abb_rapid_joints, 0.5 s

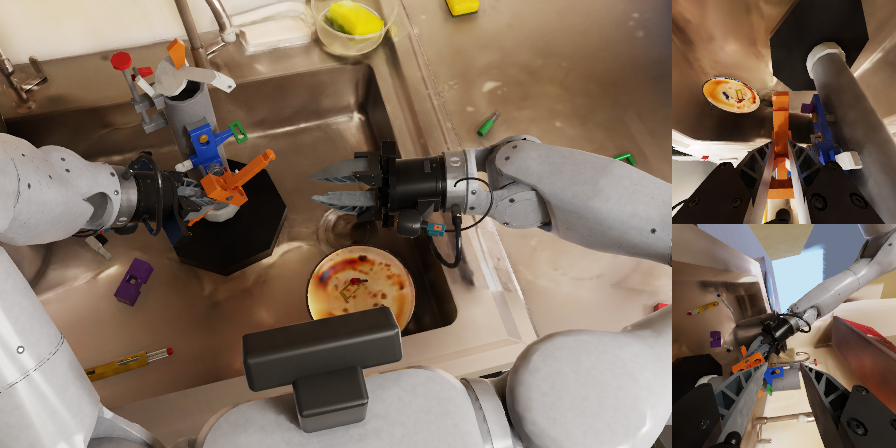R joints -9 -13 -19 -116 -19 -36 -19, 346 -48 352, 21 98 -4, 18 1 98, 37. L joints -42 -76 93 -105 69 33 29, 426 92 238, 21 -68 -70, 96 27 2, 14. Camera -71 19 1115, 43 -9 -90, -21 -98 0
T_ROB_R: MoveAbsJ [-8.7,-12.8,-19.1,-116.1,-19.1,-36.4,-19.4], vmax, fine, tool0;
T_ROB_R: g_MoveTo 36.9;
T_ROB_L: MoveAbsJ [-41.8,-76.0,92.5,-105.0,69.5,33.0,29.3], vmax, fine, tool0;
T_ROB_L: g_MoveTo 13.9;

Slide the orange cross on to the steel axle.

T_ROB_R: g_MoveTo 36.0;
T_ROB_L: MoveAbsJ [-41.0,-75.6,92.2,-103.2,69.0,32.5,30.3], vmax, fine, tool0;
T_ROB_L: g_MoveTo 0.0;
